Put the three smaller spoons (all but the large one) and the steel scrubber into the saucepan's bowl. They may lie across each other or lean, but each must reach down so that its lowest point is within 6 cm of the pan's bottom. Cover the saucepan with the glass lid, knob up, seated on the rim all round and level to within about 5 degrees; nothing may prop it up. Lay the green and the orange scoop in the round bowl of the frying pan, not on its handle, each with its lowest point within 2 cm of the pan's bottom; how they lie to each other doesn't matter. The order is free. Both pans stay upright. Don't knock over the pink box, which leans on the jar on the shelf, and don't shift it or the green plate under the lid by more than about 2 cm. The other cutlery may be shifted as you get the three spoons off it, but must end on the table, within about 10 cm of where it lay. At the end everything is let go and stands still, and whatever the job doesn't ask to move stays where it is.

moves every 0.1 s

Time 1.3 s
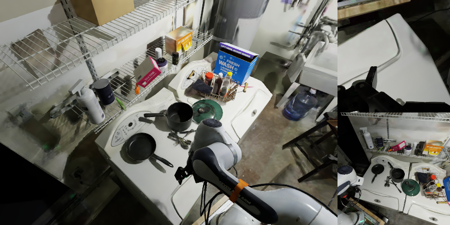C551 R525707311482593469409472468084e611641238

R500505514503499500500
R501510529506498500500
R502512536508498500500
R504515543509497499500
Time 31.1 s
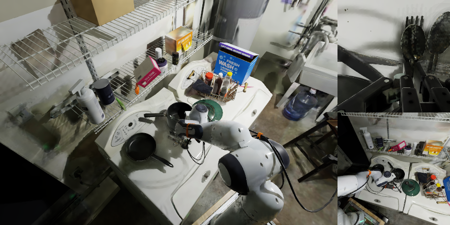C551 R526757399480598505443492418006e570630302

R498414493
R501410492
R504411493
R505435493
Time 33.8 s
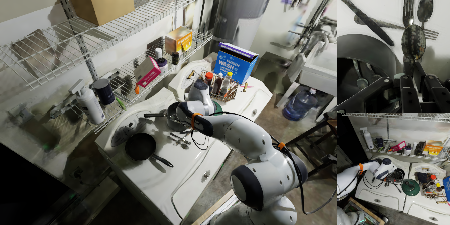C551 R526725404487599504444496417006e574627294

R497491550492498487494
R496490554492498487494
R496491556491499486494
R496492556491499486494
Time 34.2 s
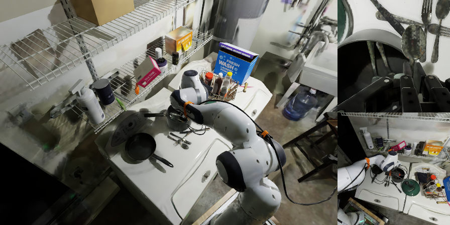C551 R526721417500600498446498416006e567633307

R496501556491499486494
R495511556491498485494
R495515547493499488494
R495528536495499492494
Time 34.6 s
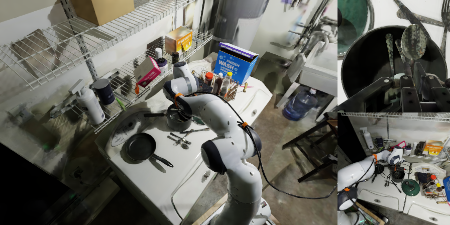C551 R526723430513599492447501415006e558643323

R496537524496500496494
R498541515497500498494
R499541509
R499537508
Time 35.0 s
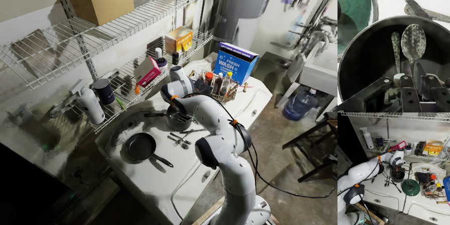C551 R525735434517598489447500415006e555650329

R498532507
R499528505
R499522503
R500519502
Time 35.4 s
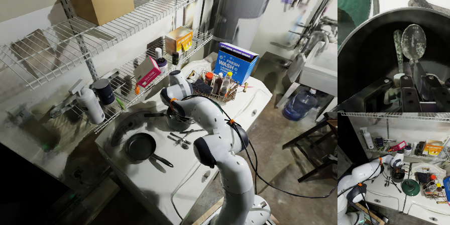C551 R525742435518598489447500415006e554653331

R500516501
R499515501
R499515501
R499515501
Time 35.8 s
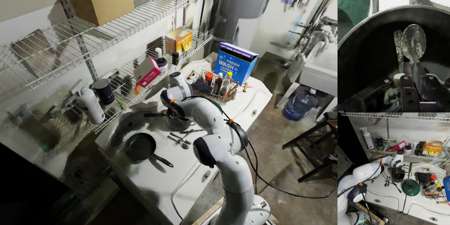C551 R525745435518598489447500415006e554653332

R499516501
R499514501
R499511501500500502518
R499508501500500502518
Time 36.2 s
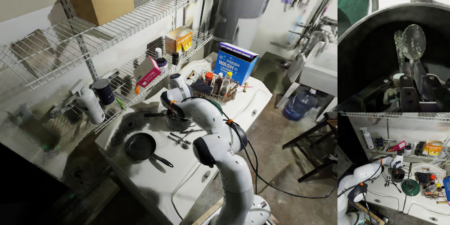C551 R525748435518598489447500415012e553654332

R498506501500500502517
R498506501500500502507
R498506501
R499506501
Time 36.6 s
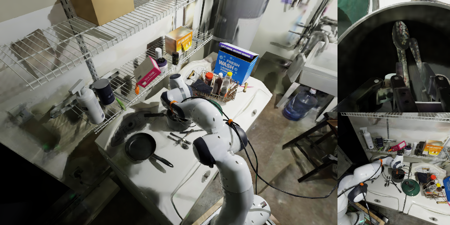C551 R525748435518598490447501415024e553654332

R499504500
R498503500
R498501500
R498500500
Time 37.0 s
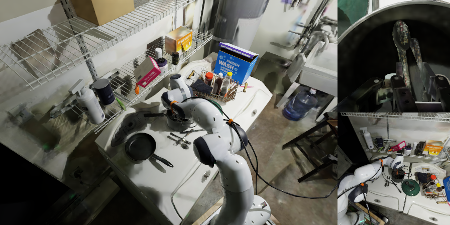C551 R525750435517598490447500415024e554654332

R498499500
hold
hold
hold
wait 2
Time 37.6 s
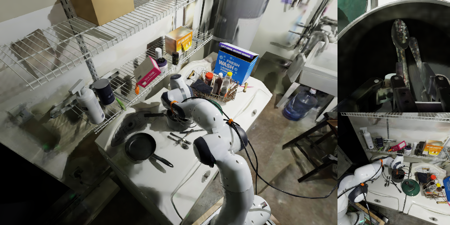C551 R525750435516598489447500415024e554654332

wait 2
R500480500
R500462500
R500441503
R501426503
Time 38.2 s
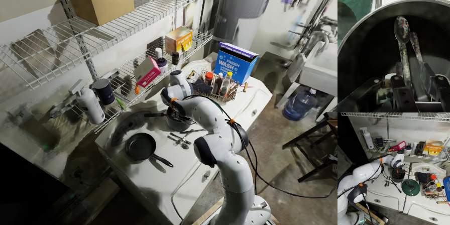C551 R524740437515598491447501415024e555653332

R500430508502499506500
R499442513505498512500
R499456517507498517507
R499464521509497520507
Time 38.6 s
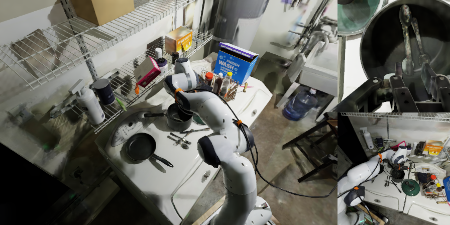C551 R522722443502600497448499415029e558650330

R497468527511497522509
R496471528511497523500
R495472526511496523506
R494472526512496523500
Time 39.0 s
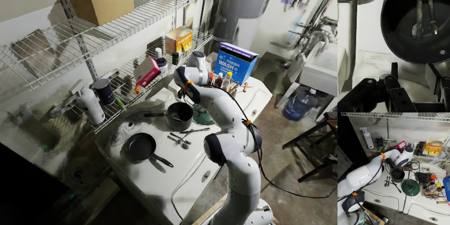C551 R521711453477597509450496413037e564648330

R493472525512496522506
R492472524512496522500
R490471523512496522507
R489470522512496522500
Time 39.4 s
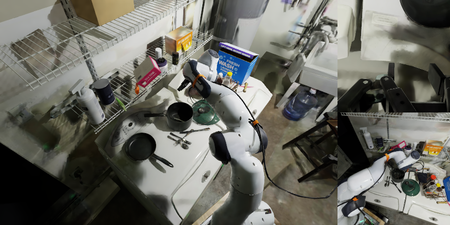C551 R518701463454586520454495412045e569647331

R488469521512497522506
R487469521513497522500
R486469521513496522506
R485470521513496522500
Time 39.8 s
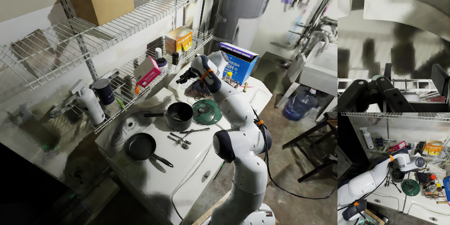C551 R515690470433569528457495410052e573648332

R484471520513496522507
R482470521513497523500
R481469521513497523506
R479467520513497523500
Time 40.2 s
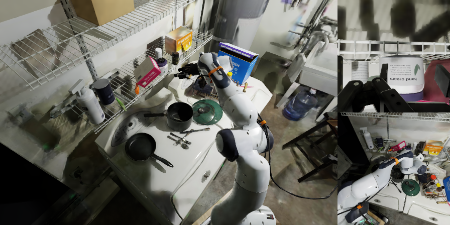C551 R511679475418546534460496408060e576649334

R478466519514497522506
R478464518514497522500
R477463517514497523506
R476463516514497523500
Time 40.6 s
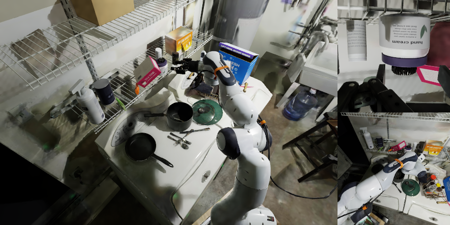C551 R505667479409520536463498407067e578652337

R482476513510497516500
R489488509506498509500
R493496506503499503500
R495498503
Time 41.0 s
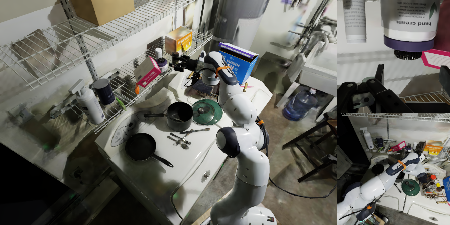C551 R502662481407508536464499407068e578656340

R495499501
R495501501
R496503501
R497503501
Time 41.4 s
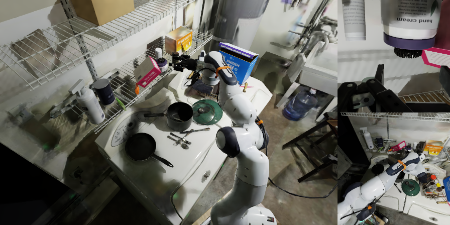C551 R501662481407508536464500407068e578656340

R498503500
R498501500
hold
hold
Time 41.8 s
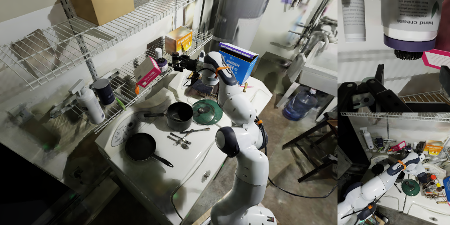C551 R501662481407507535464501407068e578657341

hold
hold
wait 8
R487501504500499500495
R477501507500499500495
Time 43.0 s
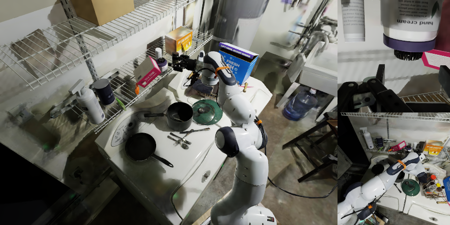C551 R500662481407508535465501406064e577657341

R476501509
R475501512
R480501514
R483500515
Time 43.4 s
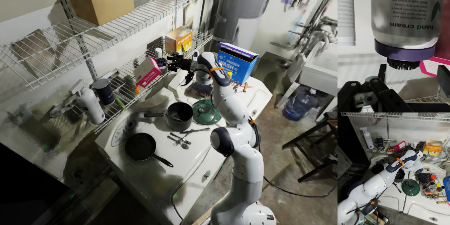C551 R491663482406508533467502406063e573661344

R489499513
R491499513
R493499512499503501500
R494499511499503501500
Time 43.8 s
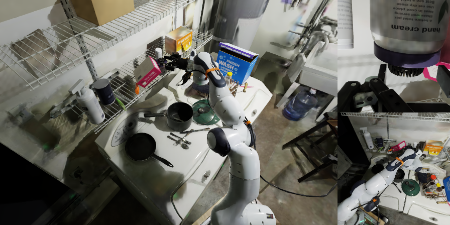C551 R488663484406508533467502406063e571665346

R493499511
R493500510
R493500510
R496500509
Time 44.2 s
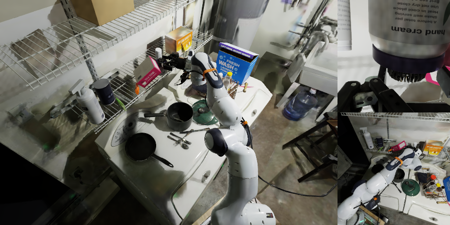C551 R485663485406507534466503406063e569668347

R499499508
R502499507
R503499507
R504499506
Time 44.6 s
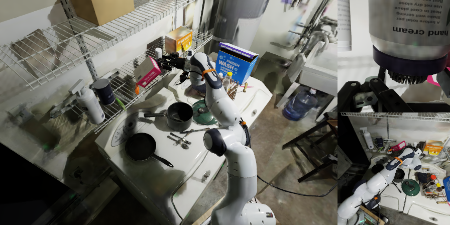C551 R484663486406507534466503406063e568669348

R503500506
R502500505
R501500503
hold
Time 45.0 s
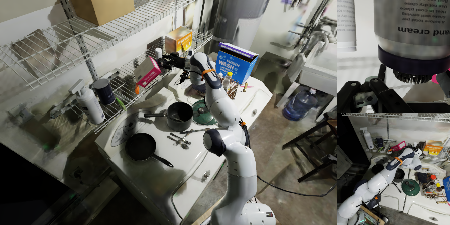C551 R485663487407507535465501406063e568670348

hold
hold
hold
R500500499500500500460
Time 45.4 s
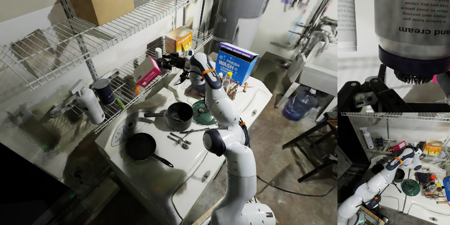C551 R485663487407507536464501407061e568670348

R500500499500499500460
R500500499500499500460
R500500499500499500460
R500500499500499500461
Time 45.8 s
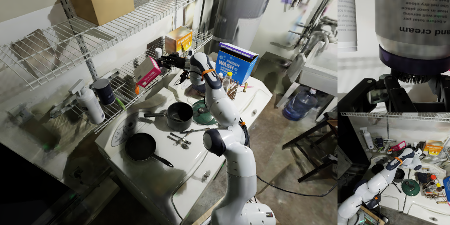C551 R485663487407507536464501407036e568671348

R500500499500499500464
R499500499500499500464
R499500499500499500464
hold
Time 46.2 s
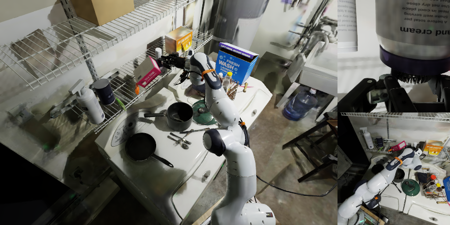C551 R485663487407508536464501407036e567671348

hold
hold
hold
R506492497
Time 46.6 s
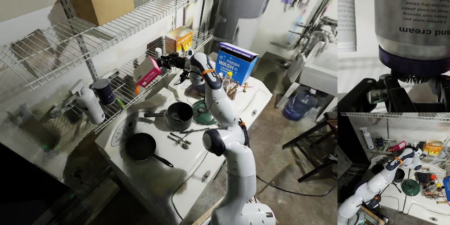C551 R485663487407507535465501406036e568671348

R511484495
R522480491
R528479488
R528483486
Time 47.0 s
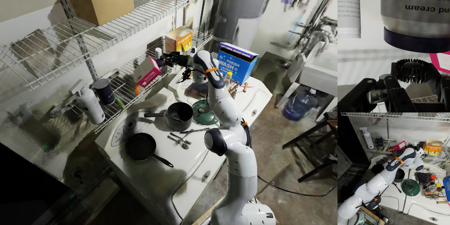C551 R490658487407507535465502406036e570669348

R526489484
R521494483
R517496483
R513497484
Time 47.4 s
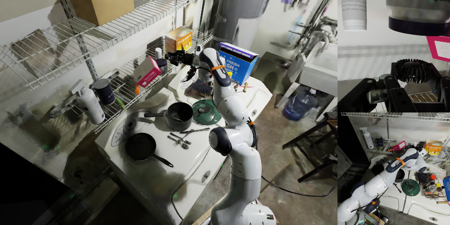C551 R496656485407508535465501406036e573664345

R511497485
R510497486
R510497486
R510497486
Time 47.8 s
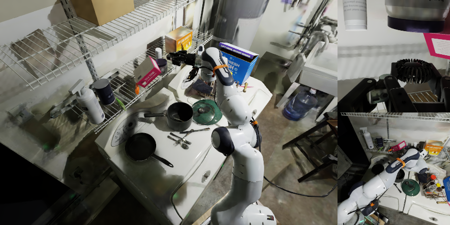C551 R499655484407509535465500406036e575662344

R510496486
R507497488
R504497489
R502498490
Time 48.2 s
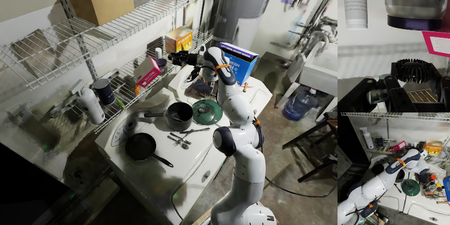C551 R501655483407509535465500406036e576660343

R501498490
R501498491
R501501492
R500507493
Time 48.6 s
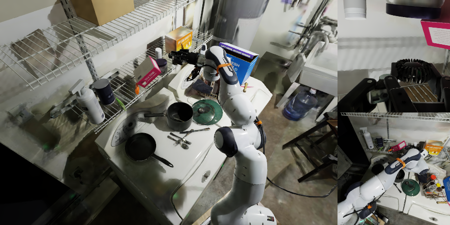C551 R502651482407506535465502406036e577658341

R498513496
R497514498
R498511501
R499506502
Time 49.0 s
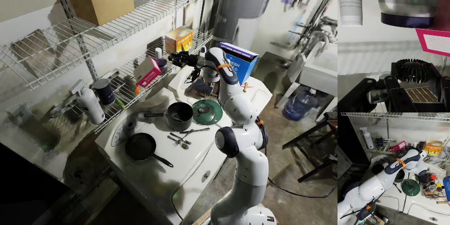C551 R501655480406508534466501406036e577656340

R500500502
R501498503
R501497503
R500497503
R500497502
R500498502
R500498502
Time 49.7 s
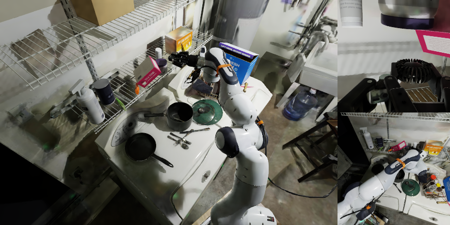C551 R501655480406508534466501406036e577656340

R500499502
R500499502
R500500502
R500501502
R499501502
R499501502
R499501502
R503512492496501495490
R506523482493502489490
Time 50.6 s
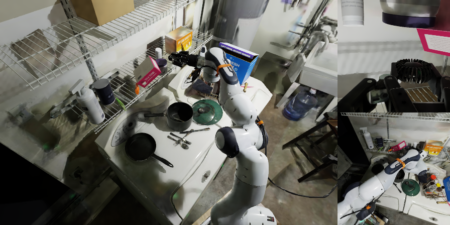C551 R501655481407508535465501406036e577655339

R509534472491503484490
R512541463489503480490
R514540459489503480490
R516542456488503479490
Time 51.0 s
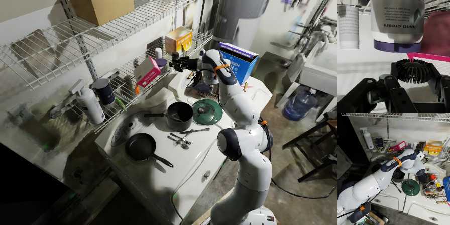C551 R503664475409523535464500407036e577649334

R518544455488504478490
R517542459488504480490
R517543459488504479490
R518545459488504478490
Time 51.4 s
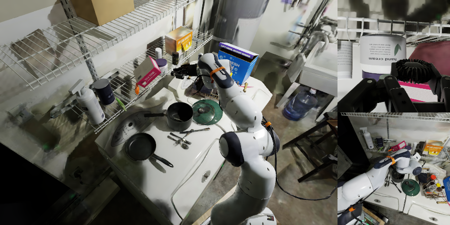C551 R506675466416542534461498408036e576642326

R517539464489504481490
R517540464489504480490
R517542464488505479490
R516536469490504482490
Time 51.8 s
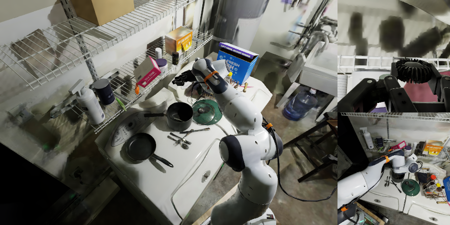C551 R508686459426560531459497409036e575639321

R515538469490504481490
R517541469489504479490
R516533474490504482490
R515535475490505481490
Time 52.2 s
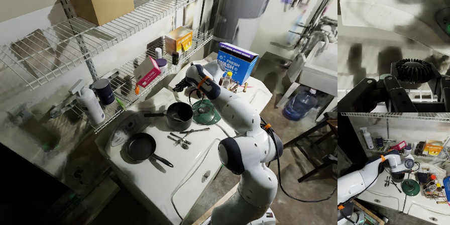C551 R510696453438574527456497410036e573637319

R516538475489505479490
R517545474487505476490
R516549474486505475490
R513537479489504481490
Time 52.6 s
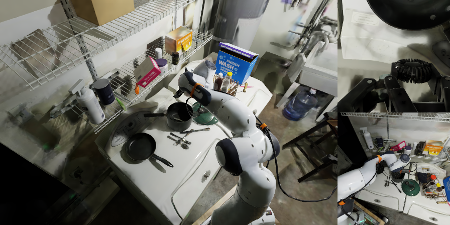C551 R512707448456587522452498412036e570638318

R514539481489504482490
R517542482488504481490
R518539483489503482490
R516542484488503481490
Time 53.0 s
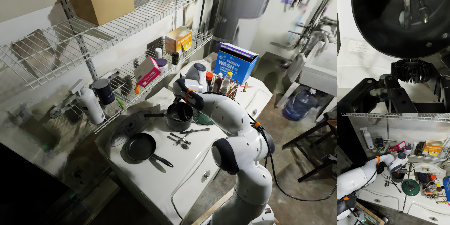C551 R513719444471594516450499413036e568639320

R515544485488504480490
R515537488489504482490
R513539492492504486490
R513542494494503489490
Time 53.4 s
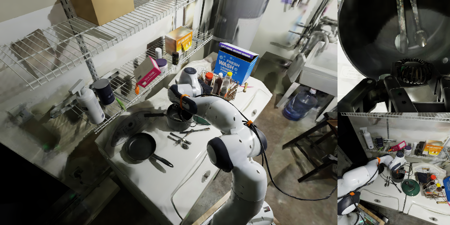C551 R514731441484598509449499414036e564642324

R515545494495503491490
R514546496496502493490
R513544498498502494490
R512539498499502495490
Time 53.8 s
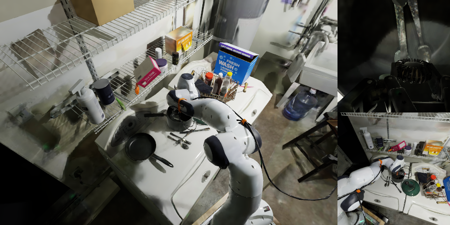C551 R515743440488599505448498415036e563646328

R512533498500502495490
R511524497500502496490
R511519497500502496490
R511516496500502496490
